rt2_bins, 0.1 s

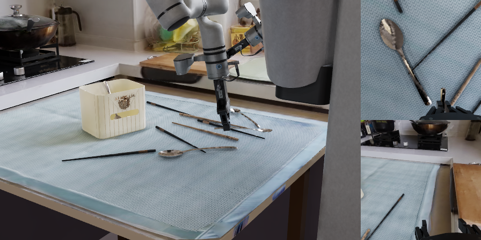R 417 -334 136, 78 20 -60, 25 -97 0, 63. L 178 30 54, -16 -7 -98, 38 -92 0, 7. Camera -435 1183 511, 52 -79 -32, -84 -55 -1

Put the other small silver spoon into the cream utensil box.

0 128 128 128 128 128 128 0 134 129 134 128 128 128 255
